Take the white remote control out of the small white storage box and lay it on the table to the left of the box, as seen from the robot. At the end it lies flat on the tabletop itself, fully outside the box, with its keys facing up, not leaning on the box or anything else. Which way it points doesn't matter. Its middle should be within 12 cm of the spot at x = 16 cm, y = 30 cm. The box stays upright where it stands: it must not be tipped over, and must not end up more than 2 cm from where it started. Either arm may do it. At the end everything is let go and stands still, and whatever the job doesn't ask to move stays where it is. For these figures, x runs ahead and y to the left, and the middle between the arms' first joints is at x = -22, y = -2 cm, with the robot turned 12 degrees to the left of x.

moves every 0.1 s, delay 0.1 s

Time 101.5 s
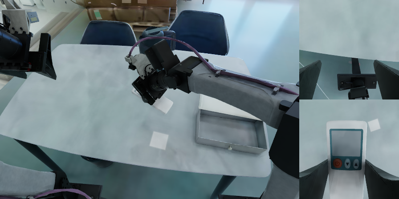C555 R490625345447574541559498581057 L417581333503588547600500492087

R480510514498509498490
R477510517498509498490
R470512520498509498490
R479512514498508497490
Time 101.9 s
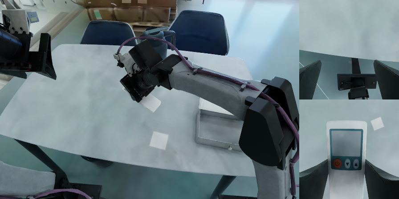C555 R479627349448575541563501578057 L417581333503588547600500492087

R480516514499506497490
R479518516500505496490
R475521519500505496490
R483521513500504495490
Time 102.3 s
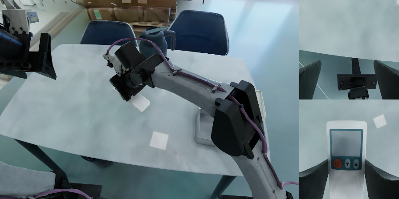C555 R469632353450577540565504576057 L417581333503588547600500492087

R490528510500504495490
R496529509500504495490
R499530509500504494490
R501530508500504494490
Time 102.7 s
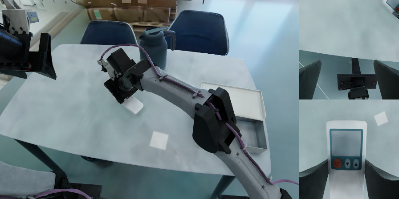C555 R463641355451579538565504576057 L417581333503588547600500492087

R502524506500503494490
R504519505500503495490
R505514505501503496490
R506513505501503496490
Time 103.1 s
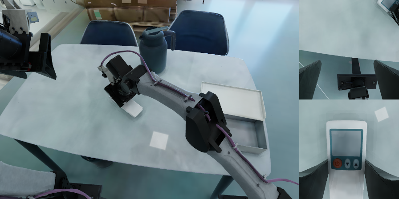C555 R462648355454581536566504575057 L417581333503588547600500492087

R506514505501503496490
R506516505501503496490
R506516505501503496490
R506515505501503496490
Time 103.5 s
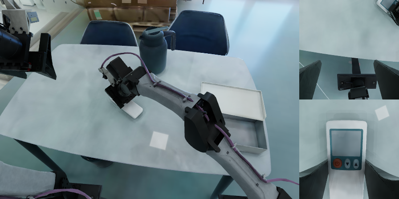C555 R462650355454581536566504575057 L417581333503588547600500492087

R506515505501502496490
R506514505501502496490
R506510505502502496490
R506506505502502497490
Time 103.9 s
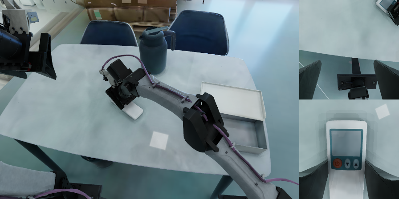C555 R462653355455582535566504575057 L417581333503588547600500492087

R506505505502502497490
R506505505502502496490
R507505504502502496490
R506505504502502497490
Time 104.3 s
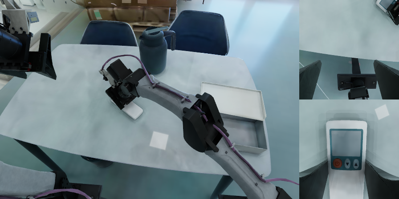C555 R462653355455582536566503575057 L417581333503588547600500492087

R505505503501502497490
R504505501
R503505500
R503505500
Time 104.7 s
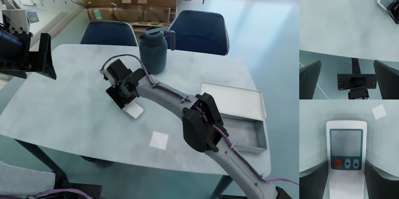C555 R463653356457582538568501574057 L417581333503588547600500492087

R503505500
R502505499
R502505499
R502504500
R502504500
R502504500
R502504499
R502504499
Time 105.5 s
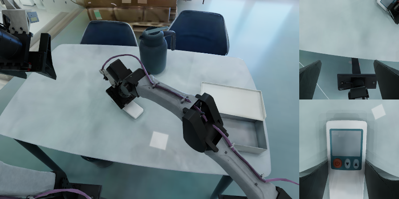C555 R463653356457582538568501574057 L417581333503588547600500492087

R502504499
R502504499
R502504499
R502504499
R502502499499500499531
R502501499499500499531
R500494500500500501526
R498487502502499503500
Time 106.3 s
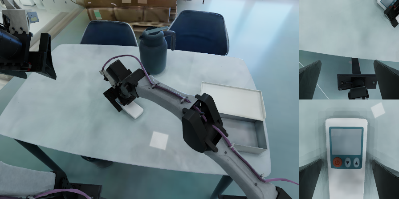C555 R463654356459583538568500573085 L417581333503588547600500492087

R498470502504499505500
R498454502506499508500
R500436500507499510500
R501419499509499512500
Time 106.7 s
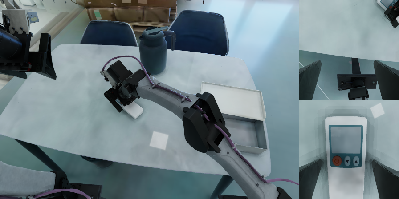C555 R464654355459583538568500573086 L417581333503588547600500492087

R497421502510499513500
R493428505510499513500
R499430499509499512500
R506430492508499511500
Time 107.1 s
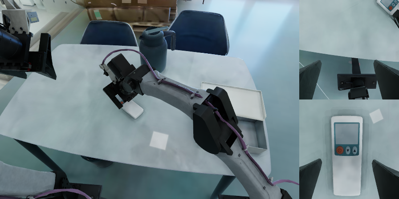C555 R465643354456579542568500573086 L417581333503588547600500492087

R505434494508499510500
R498436500508499511500
R495446504507499510500
R495457503506499509500
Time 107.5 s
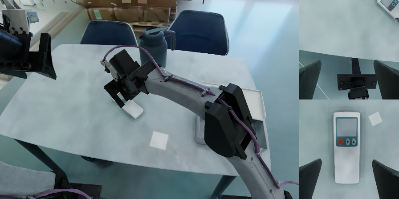C555 R468637352454577544568499573086 L417581333503588547600500492087

R495459502505498508500
R495460502505498508500
R495460501505498508500
R495466501504499507500
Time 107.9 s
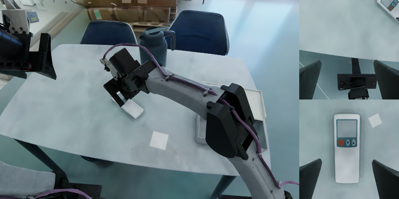C555 R468634352453575545568499573086 L417581333503588547600500492087

R496478500503499505500
R498494499
R499504499
R500507499
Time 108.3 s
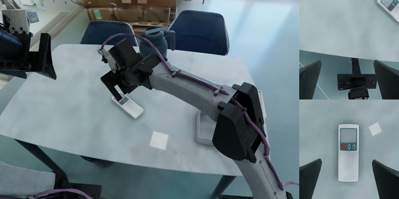C555 R466625353448570548568500573086 L417581333503588547600500492087

R500507499
R501506499
R501506500
R500504500
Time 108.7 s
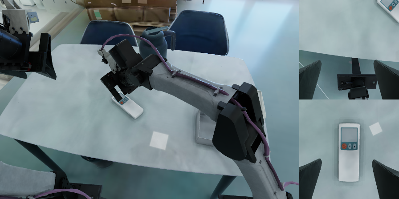C555 R466625353448571548568500574086 L417581333503588547600500492087

R500503500
R500503501
R500503501
R500502500
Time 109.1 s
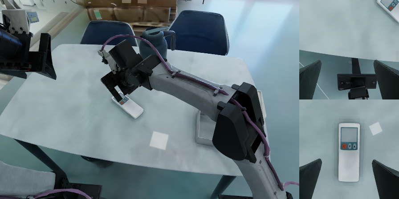C555 R466626353448571548568500574086 L417581333503588547600500492087

R500502500
R500502500
R500502500
hold
hold
R500502501
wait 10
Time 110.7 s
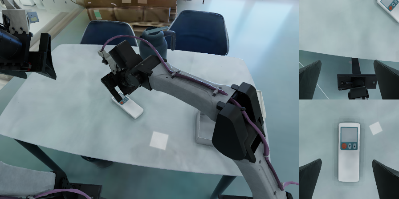C555 R466626353448571547568500574086 L417581333503588547600500492087

done
